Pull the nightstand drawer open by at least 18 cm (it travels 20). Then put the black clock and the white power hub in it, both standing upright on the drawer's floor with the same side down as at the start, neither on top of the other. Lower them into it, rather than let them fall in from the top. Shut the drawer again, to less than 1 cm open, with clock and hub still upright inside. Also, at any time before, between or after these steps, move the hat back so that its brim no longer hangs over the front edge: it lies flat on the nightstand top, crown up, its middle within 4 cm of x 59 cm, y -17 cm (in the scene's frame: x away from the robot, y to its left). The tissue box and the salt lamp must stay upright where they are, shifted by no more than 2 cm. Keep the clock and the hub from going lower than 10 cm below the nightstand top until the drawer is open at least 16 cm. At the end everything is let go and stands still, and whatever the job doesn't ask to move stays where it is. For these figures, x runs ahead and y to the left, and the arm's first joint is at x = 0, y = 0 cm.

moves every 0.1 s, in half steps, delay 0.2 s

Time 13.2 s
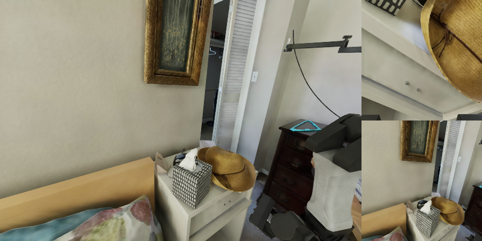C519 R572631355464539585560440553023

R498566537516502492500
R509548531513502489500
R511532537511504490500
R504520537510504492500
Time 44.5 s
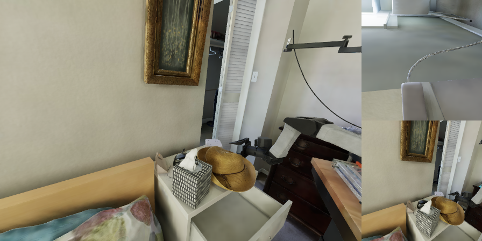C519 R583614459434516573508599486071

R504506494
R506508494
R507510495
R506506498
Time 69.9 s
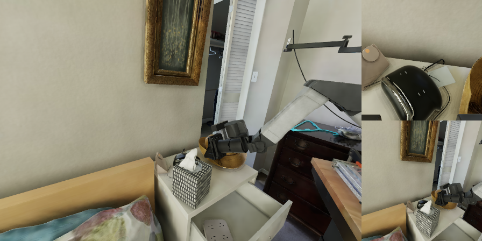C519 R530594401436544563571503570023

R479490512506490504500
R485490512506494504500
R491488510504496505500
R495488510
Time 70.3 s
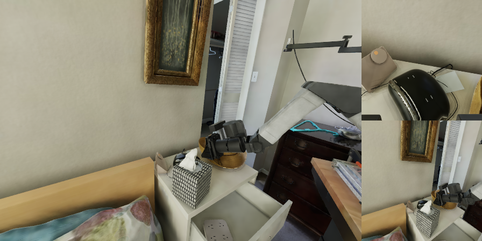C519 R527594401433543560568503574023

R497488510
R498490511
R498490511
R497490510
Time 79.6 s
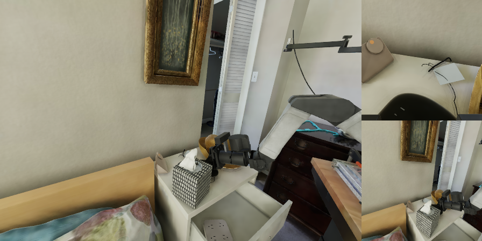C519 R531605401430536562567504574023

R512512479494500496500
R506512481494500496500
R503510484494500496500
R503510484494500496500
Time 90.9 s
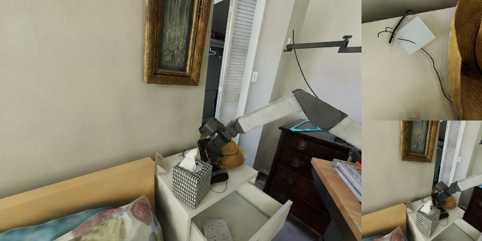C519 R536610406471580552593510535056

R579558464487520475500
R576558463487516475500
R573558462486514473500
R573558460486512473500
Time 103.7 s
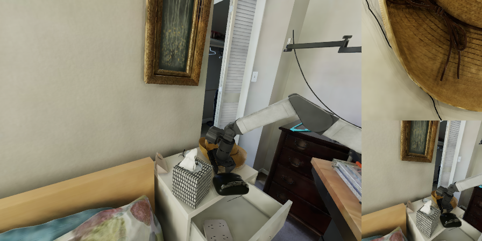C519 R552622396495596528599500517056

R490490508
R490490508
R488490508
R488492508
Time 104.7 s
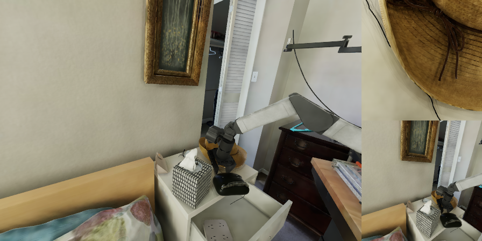C519 R552621396495596528598500518056

R493498505
R495500504
hold
hold
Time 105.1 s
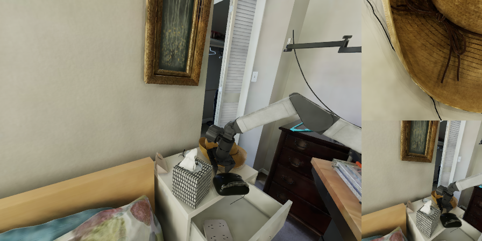C519 R551620397493595529598501518056

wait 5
R501502497
R501502497
R492500507
R482498515
R478486516
R494498502495500491500
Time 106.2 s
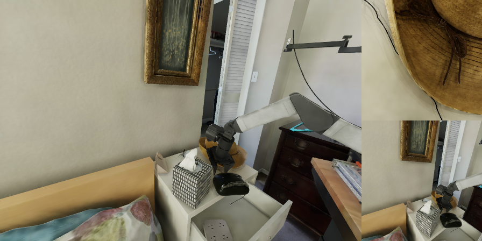C519 R548616400490594531598504518056

R522492479488500483495
R537482468484500478495
R541462465484500478491
R536438468488500483500
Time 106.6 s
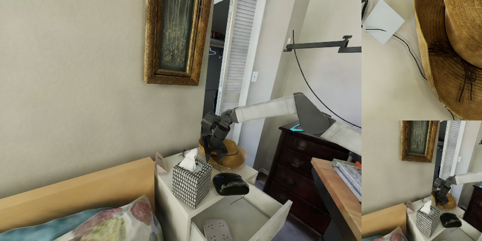C519 R542606404486593534598508518048

R531460472490500484500
R531486472491500486500
R524500477492500488500
R519506481492500490500
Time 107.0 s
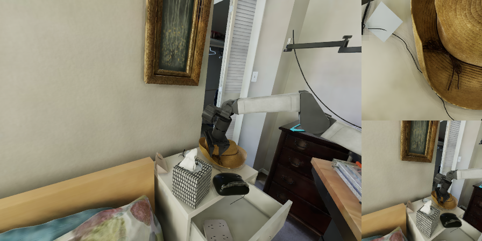C519 R544597403490594532598505518044

R515506482495500491500
R512506485495500493500
R511510488496500495500
R507508491
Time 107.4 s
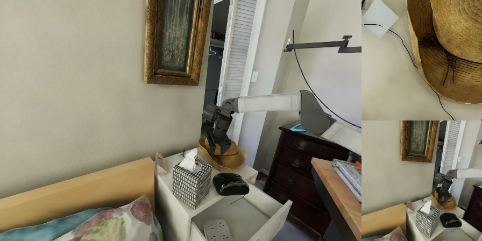C519 R546597401492595530598503518044

R506508494
R501502497
hold
R507498485509488497500
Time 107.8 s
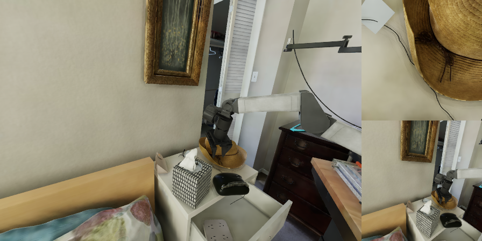C519 R547598401493595529598501518044

R515494471520474495500
R515486465530464496507
R488468477541454507507
R468460492545452514508
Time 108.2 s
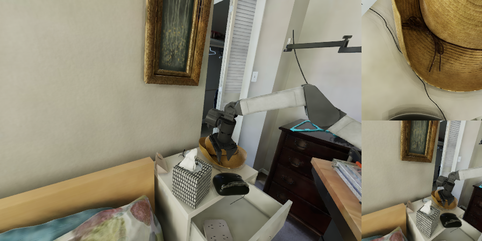C519 R556601393501596529596492525047

R470462498548452515500
R477468500546454511506
R483472495545454508500
R482472491544452506507
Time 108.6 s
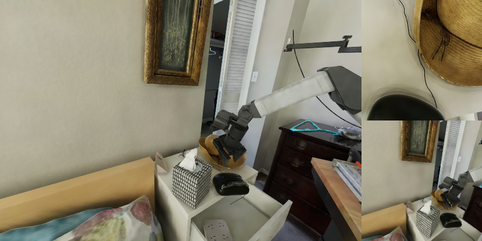C519 R557597386491590543588487546055

R483470487542452506505
R482466485542452506507
R482464485542454506500
R484464484544454506506
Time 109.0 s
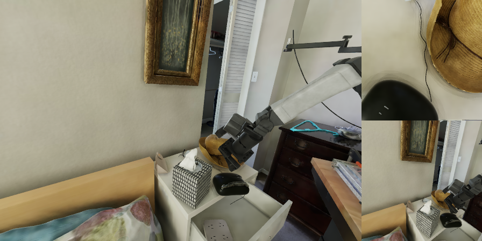C519 R561596380481583553574477563062

R485466482542454506500
R485472482542454506507
R483474481542454506505
R483478481544462499505
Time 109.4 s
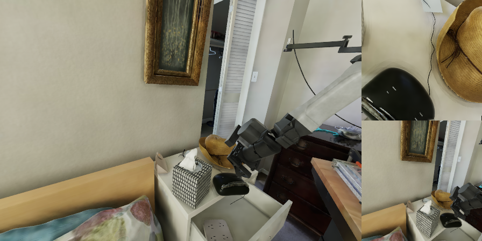C519 R564595374469574559557464574069

R482480479545470495500
R482484479547482488500
R489492481549492483500
R500510481551500476500
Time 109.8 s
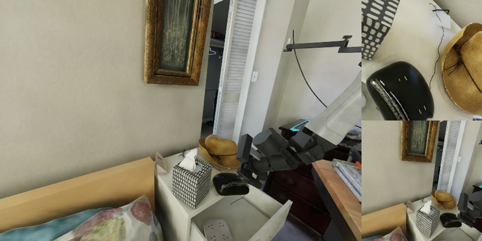C519 R564594368460564565540448576072

R514530480551506469500
R519536481549508466500
R512528481551510469500
R504522482552510473500
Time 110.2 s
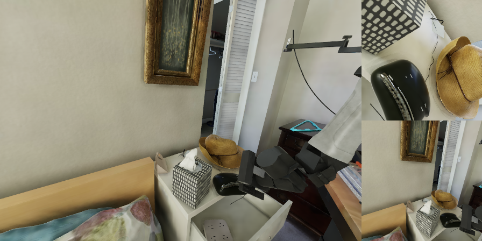C519 R566598363467554578528427562072

R504522482552510473500
R504532488548506473500
R506534494541504473500
R504532501534502475500
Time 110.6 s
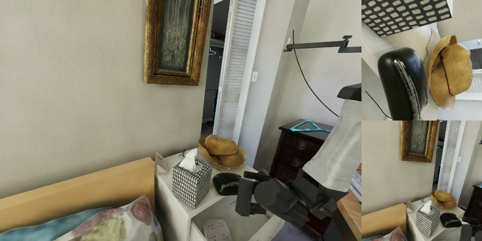C519 R567603359475538589516411543072

R499526503528502482500
R494520500523500486500
R491520499518500490500
R492520496516500490500
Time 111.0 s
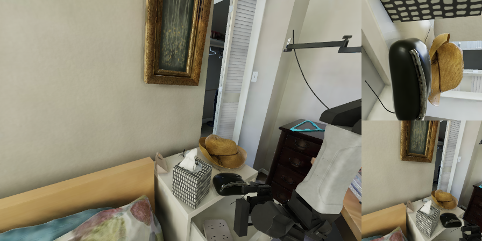C519 R568608360480529594504405530072

R493522498514500491500
R495524498514498491500
R497526497514498491500
R497522497510498492500
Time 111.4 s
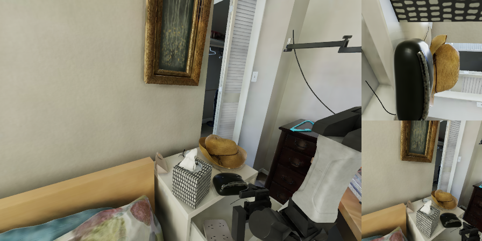C519 R568610360481524595499403524072

R494514496507500495500
R493508498
R492508496
R497510497
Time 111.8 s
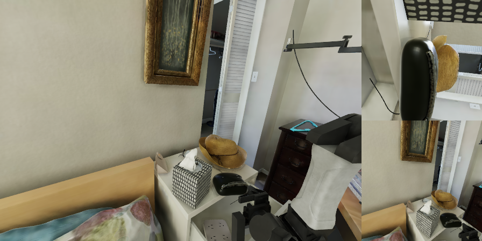C519 R568611360481522596496402521072

R499512496
R501512497
R501510497
R502504499
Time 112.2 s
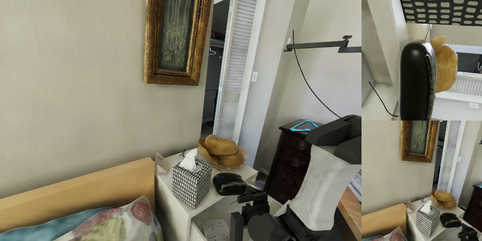C519 R567612360481521596496402520072

hold
hold
hold
hold
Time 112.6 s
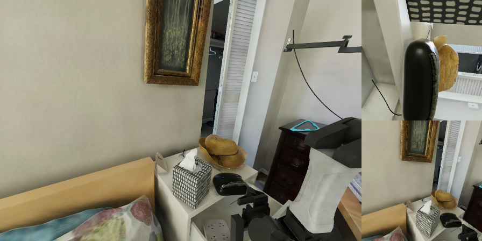C519 R568613360481520596495402520072

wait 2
R500504530505502502500
R498508556510502503500
R498508556512502504500
R498502560510504503500
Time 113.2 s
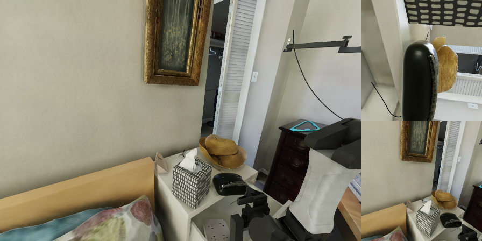C519 R567613361480518596496402518072

R484490550508500506500
R476484534505498509500
R476490529503496508500
R486498532
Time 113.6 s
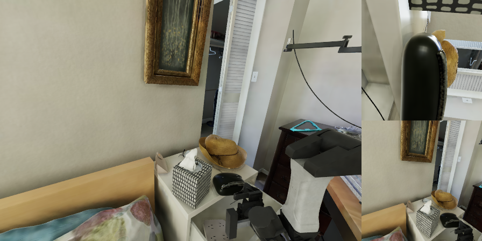C519 R568614370485513598497401513072

R489504536502496499500
R493506528
R493506524
R490502520
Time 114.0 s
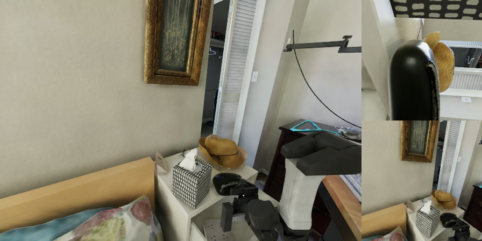C519 R567614374485511598499401511072

R489502523
R490504527500496500500
R493508528
R495508521
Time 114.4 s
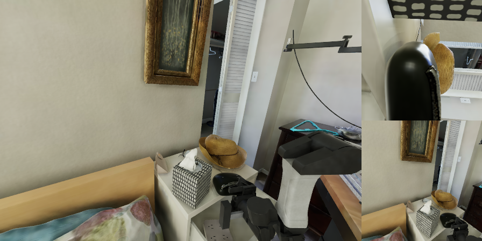C519 R565613376485511598499401511072

R496506514499496498481
R495504510500496500481
R494504508500496500490
R494502508
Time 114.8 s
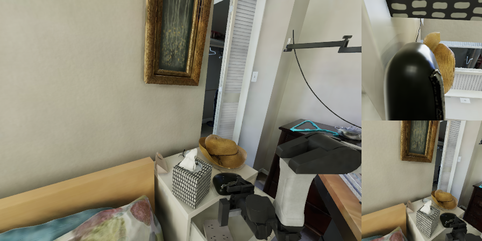C519 R566614377485510598498401510051

R494500508
R496498508
R496498506
R497498503501498502493
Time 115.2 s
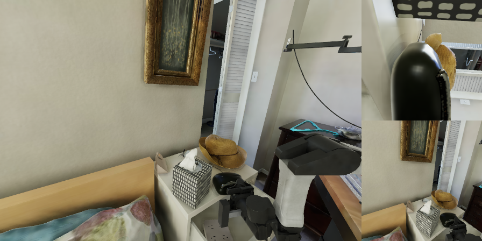C519 R565615378484510598498401510053

R498498501501498502493
R497500499501498502494
hold
hold
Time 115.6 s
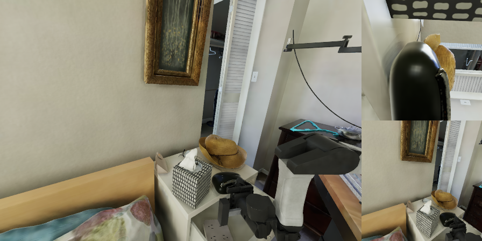C519 R565614378483510598499400510050

hold
R500504500499500498460
hold
R500502500499500498460
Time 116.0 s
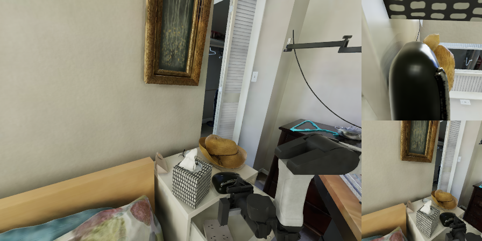C519 R565614378483510598500400510049

R500502500499500498460
R500502500499500498460
hold
hold
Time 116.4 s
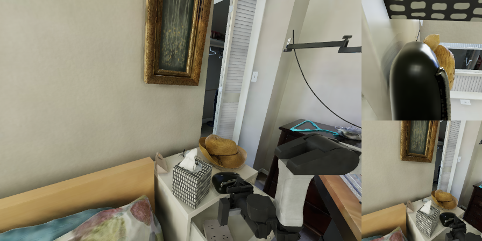C519 R565614378483510598500400510048

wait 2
R502480499
R503458497
R512426492494500494490
R517398483491502493490
R510408486492504503490
R494428494497506516490
R489456493501504521490
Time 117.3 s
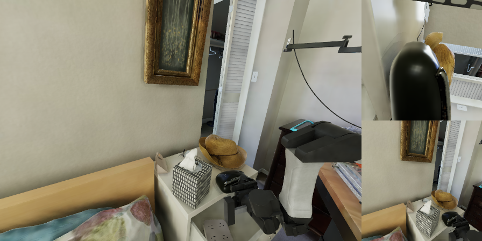C519 R569607378484517597486402515048

R497472492503504514490
R498470494503504516490
R496468495504504518490
R497468497504506518490
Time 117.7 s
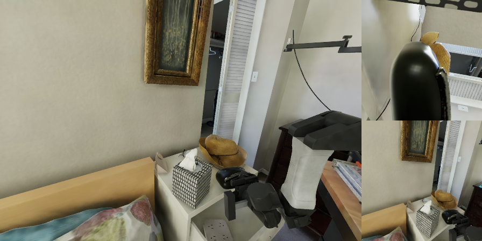C519 R568605377483518597487402516048

R495468498504506518490
R496470499505506515490
R498478501504506511490
R503490501502504506490
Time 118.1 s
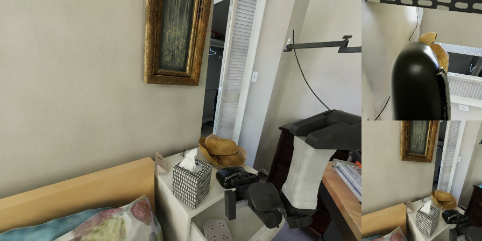C519 R567603377483517597493401516048

hold
hold
hold
hold
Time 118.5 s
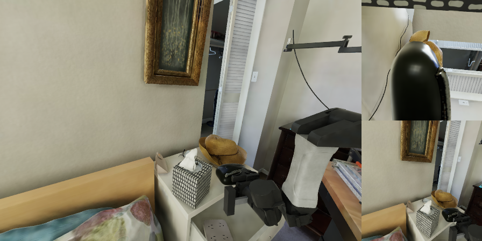C519 R568601377484515598496401514048

R513496493487490494490
R526492484477480489490
R534488477465472485490
R529496473459468485490
R525508470455464480490
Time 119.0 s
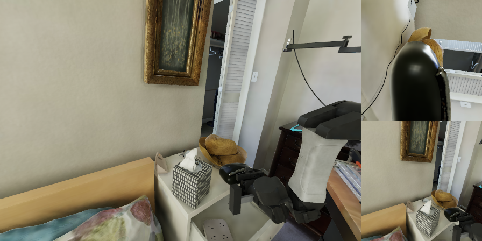C519 R573597375481522596493402521048

R531520468453462476490
R537530468452462472490
R543536470452462472490
R548552475448466474490
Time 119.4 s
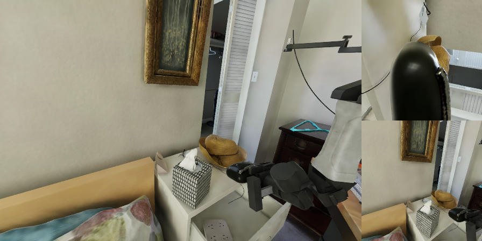C519 R578593371468540586484409537048

R557568482446470474490
R564588488446476474490
R564598490448478474490
R550588487456480477490
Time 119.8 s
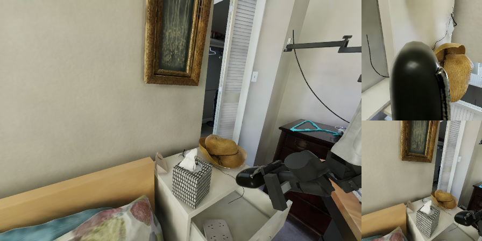C519 R587597369462560570472420553048

R533590493462480482490
R521596499465478485490
R512584498473482488490
R496584508480484492490
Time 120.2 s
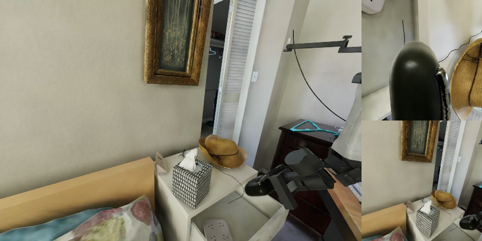C519 R595608370465575557464434566048

R468580518489486500490
R455572522492486503490
R454572531496488506490
R459574534498490505490
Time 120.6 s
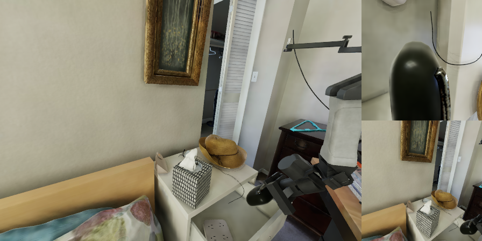C519 R596621372469581550459441569048

R466572529497490503490
R469578528494490502490
R470580530494490500490
R471576527496492501490
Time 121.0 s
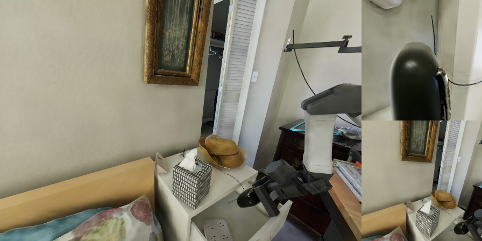C519 R591630378467580550459440569048

R476574521496492499490
R482568515496490499490
R485564512494490500490
R494552506494492500490
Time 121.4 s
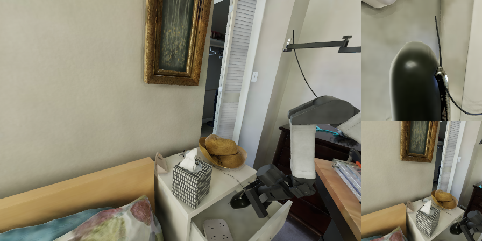C519 R586639383466579551460439569048

R495546504493492498490
R494544500493492498490
R494546500493492498490
R501544496493492498490
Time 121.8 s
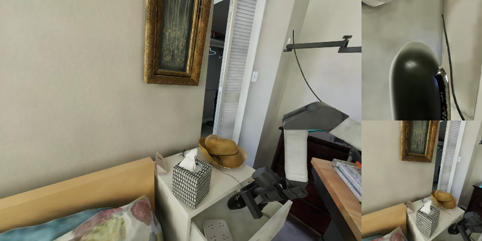C519 R584643386466579551460439568048

R508544493492492496490
R508546493492492496490
R502546495492492496490
R499544496493492498490
